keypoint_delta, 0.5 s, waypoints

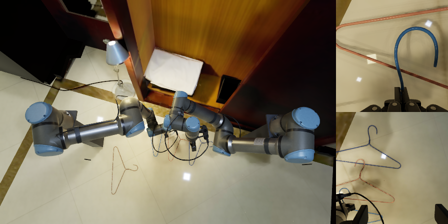R 156 1299 213, 11 98 -16, 13 -18 -98, 87. L -33 1744 381, -8 99 8, 30 10 -95, 4. Camera 1785, 0 95 31, 100 0 0

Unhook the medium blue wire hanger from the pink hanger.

L504439501500499504503500495
